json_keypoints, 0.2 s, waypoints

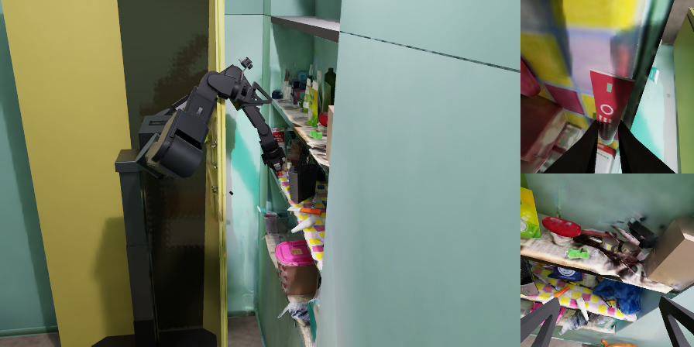R 345 -303 459, 93 0 -37, 10 -96 27, 99. L 502 304 17, 33 38 -87, -94 3 -34, 20. Camera 128 -1757 758, 13 93 -34, 99 -14 0
{"right": {"points": [234.0, -302.7, 503.0, 339.2, -245.7, 442.7, 351.7, -360.1, 474.6]}, "left": {"points": [462.7, 259.3, 120.6, 483.1, 305.1, 9.9, 520.4, 303.8, 23.3]}}

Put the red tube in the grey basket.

{"left": {"points": [462.3, 259.3, 120.9, 473.9, 305.4, 6.8, 529.2, 303.5, 26.8]}}
